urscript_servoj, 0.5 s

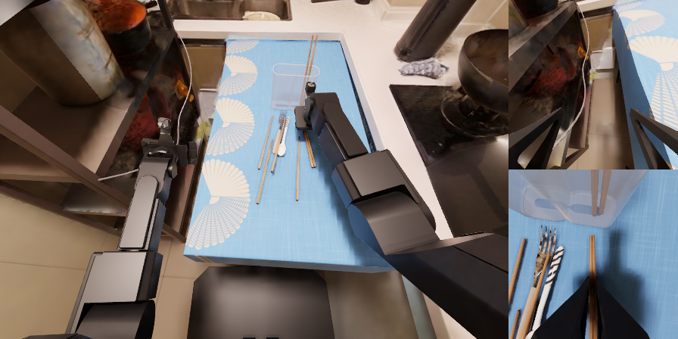R joints -34 2 17 -58 -12 -11 67, 694 -148 14, 40 2 -92, 4 -100 0, 9. L joints 6 -8 0 86 0 0 -33, 609 272 26, 85 9 -52, 1 -99 -14, 99. Torso joints 53. Base. Camera 218 26 540, 50 0 -86, 0 -100 0
servoj([-0.6000, 0.0393, 0.3028, -1.0135, -0.2022, -0.1927, 1.1745]) # right
rq_move(232) # right
servoj([0.0991, -0.1477, 0.0055, 1.4929, 0.0055, -0.0071, -0.5772]) # left
rq_move(2) # left
set_torso([0.053])
set_base([0.000, 0.000, 0.0000])

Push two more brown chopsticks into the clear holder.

servoj([-0.4959, 0.0683, 0.3091, -1.4035, -0.1288, -0.2749, 1.3193]) # right
rq_move(244) # right
set_base([0.000, 0.000, 0.0004])
